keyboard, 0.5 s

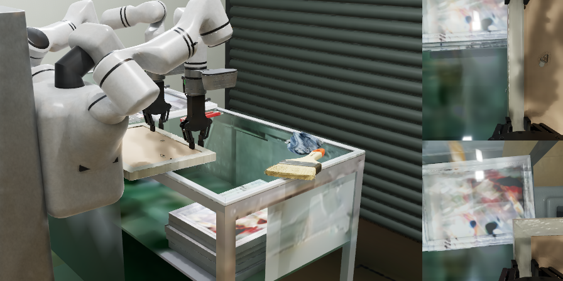R -41 461 1336, 0 100 0, -80 0 -61, 24. L -161 461 1492, -1 100 0, -79 -1 -61, 24. Camera 494, 0 32 95, 100 0 0

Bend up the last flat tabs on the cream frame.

R> a7 r1 w5 z10 L> a4 r1 w6 z10
